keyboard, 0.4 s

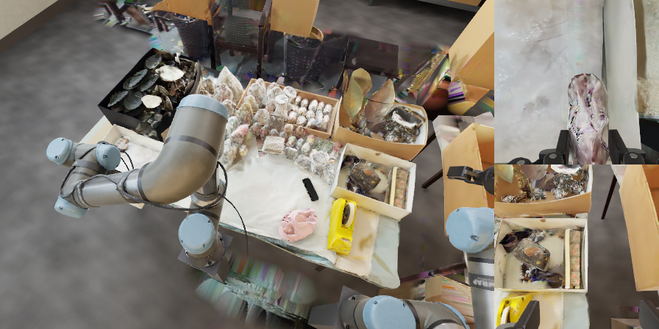R 597 633 322, 19 88 44, 93 -2 -37, 87. L -488 937 484, 21 96 20, 93 -14 -34, 38. Camera 1067, 0 86 51, 100 0 0

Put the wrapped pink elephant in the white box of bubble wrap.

L> f23 x38
